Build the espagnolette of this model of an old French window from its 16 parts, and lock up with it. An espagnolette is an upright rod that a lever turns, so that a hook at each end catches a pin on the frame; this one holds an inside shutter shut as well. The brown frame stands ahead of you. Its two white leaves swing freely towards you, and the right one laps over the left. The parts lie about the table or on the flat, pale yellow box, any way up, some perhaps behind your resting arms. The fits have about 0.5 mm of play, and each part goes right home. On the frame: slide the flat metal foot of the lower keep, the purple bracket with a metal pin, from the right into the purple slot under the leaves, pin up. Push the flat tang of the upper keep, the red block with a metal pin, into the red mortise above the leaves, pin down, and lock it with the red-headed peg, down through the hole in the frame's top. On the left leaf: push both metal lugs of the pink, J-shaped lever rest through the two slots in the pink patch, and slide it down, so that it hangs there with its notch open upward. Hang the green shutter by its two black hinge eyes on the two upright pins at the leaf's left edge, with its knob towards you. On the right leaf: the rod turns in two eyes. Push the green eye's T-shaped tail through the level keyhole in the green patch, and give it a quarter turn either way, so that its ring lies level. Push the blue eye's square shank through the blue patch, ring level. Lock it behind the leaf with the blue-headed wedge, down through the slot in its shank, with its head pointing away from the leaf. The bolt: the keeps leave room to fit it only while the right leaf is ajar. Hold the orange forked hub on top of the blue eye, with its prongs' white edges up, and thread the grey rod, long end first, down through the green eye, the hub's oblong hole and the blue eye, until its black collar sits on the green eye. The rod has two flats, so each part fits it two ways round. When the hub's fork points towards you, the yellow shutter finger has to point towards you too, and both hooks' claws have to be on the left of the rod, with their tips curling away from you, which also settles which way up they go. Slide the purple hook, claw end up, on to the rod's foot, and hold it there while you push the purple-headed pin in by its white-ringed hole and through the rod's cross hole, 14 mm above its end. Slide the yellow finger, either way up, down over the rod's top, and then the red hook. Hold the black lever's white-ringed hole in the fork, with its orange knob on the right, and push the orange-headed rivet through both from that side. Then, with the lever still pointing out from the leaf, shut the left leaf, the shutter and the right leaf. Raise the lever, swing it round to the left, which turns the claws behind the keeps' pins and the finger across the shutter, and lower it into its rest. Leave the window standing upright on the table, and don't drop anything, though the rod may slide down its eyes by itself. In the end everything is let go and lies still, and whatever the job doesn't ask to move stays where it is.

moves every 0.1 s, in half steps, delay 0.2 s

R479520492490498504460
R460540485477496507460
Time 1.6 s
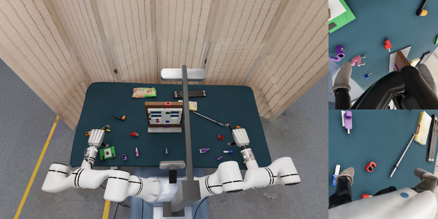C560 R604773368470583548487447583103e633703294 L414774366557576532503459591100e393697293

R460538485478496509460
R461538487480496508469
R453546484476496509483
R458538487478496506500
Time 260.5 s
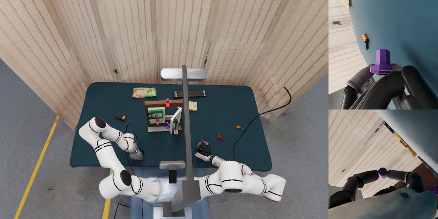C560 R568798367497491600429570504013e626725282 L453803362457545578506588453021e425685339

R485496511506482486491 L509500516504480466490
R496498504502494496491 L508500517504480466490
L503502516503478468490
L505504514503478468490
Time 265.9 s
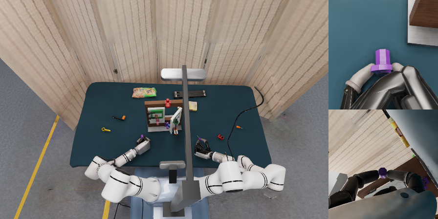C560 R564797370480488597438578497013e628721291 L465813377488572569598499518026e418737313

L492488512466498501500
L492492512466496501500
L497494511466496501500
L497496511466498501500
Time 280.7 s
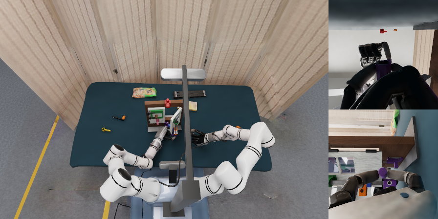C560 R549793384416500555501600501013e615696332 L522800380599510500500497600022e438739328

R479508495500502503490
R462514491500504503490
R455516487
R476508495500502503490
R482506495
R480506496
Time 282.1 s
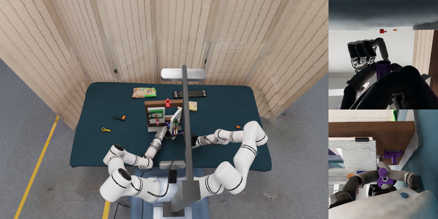C560 R536797381419498558498600501013e610700336 L522800380599510500500497600022e438739327

hold
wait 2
R496502498
R493502498
R490502498
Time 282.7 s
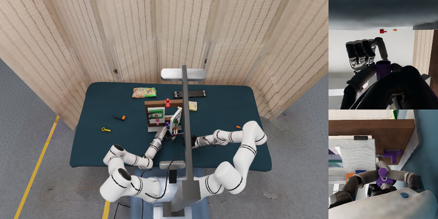C560 R535797381419498558498600501013e610700337 L522800380599510500500497600022e438739327

R493502498
R494500500
R496500498
R496500498
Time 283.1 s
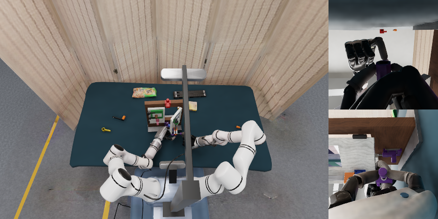C560 R534797381419498558498600501013e609701337 L522800380599510500500497600022e438739327

R496502498
R494502500
R496500498
R497500500
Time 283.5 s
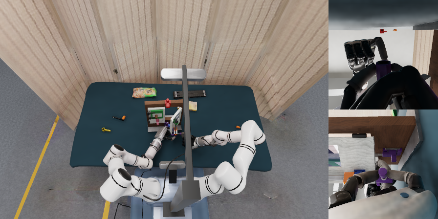C560 R533797380419498558498600501013e608701337 L522800380599510500500497600022e438739327

R496500498
R497500500
R496500498
R496502498
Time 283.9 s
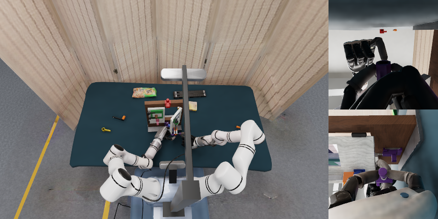C560 R532797380419498558498600501013e608701338 L522800380599510501500497600022e438739327

R494502500
R496500498
hold
hold
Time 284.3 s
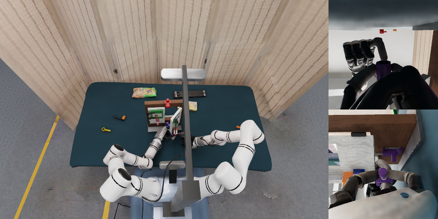C560 R532797381419498558498600501013e607701338 L522800380599510501500498600022e438739327

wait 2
R499500499496500501490
R496500498493500501490
R496500498499500501490
R497500500506500500490
R497502500508500500490
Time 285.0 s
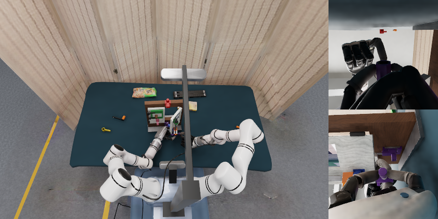C560 R531797380419499559497600498013e607700339 L522800380599510501500497600022e438739327

R496502498510500502490
R497500500501500501490
R497500500494502500490
R497500500490500498490
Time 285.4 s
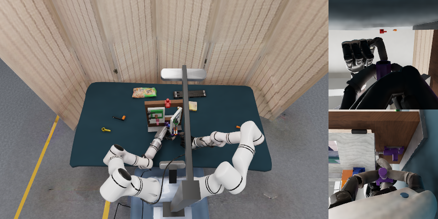C560 R531797380419496558497600503013e608702338 L522800380599510500500497600022e438739327

R494500500490500498490
R496500501499498499490
R497500500507498502490
R497500500510500502490
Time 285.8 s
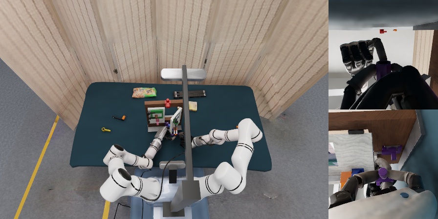C560 R530797380419499558498600498013e606701339 L522800380599510500500498600022e438739327

R497500500510502502490
R497500500503500500490
R497500500494500500490
R496500498490500498490
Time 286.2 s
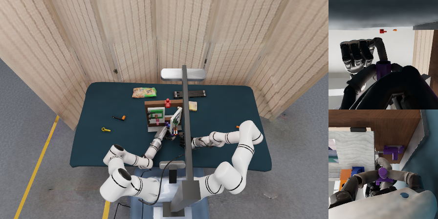C560 R529797380419496559497600503013e606702339 L522800380599510501500497600022e438739327

R496500498489500499490
R497500500497498500490
R497500500506498500490
R497500500510500502490
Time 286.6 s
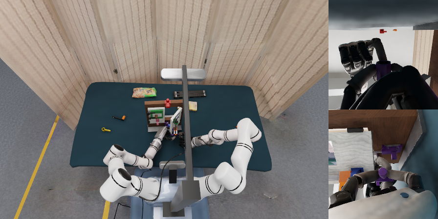C560 R528797380419499559498600498013e605701340 L522800380599510501500497600022e438739327

R496500498510500502490
R494500500503500500490
R493500498494500500490
R493500498
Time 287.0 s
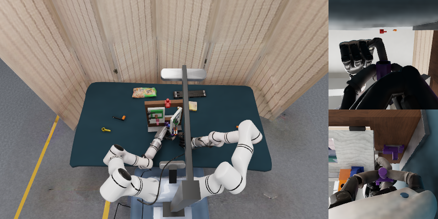C560 R528797380419496559497600503013e606702339 L522800380599510501500498600022e438739327

R496500498
R496500498
R494500497
R494500497
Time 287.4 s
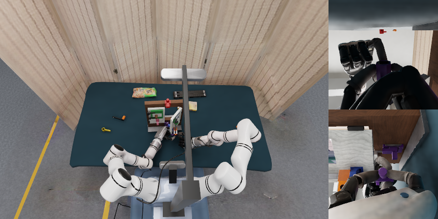C560 R528797380419498559498600501013e604701340 L522800380599510501499498600022e438739327

R496500498
R496500498
R494500497
R494500497
R496500498
R496500498
R494500497
R494498497
R494496497
R494496497496500501490
R493496498493500501490
R492498497499498501490
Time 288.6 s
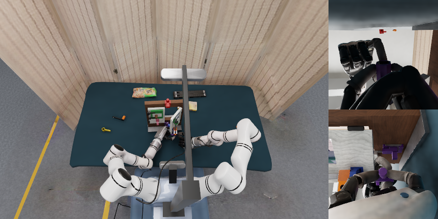C560 R528797380420498559498600500013e604701340 L522800380599510501500497600022e438739327

R490498498507496502490
R492498497504498502490
R492498497
R492496497
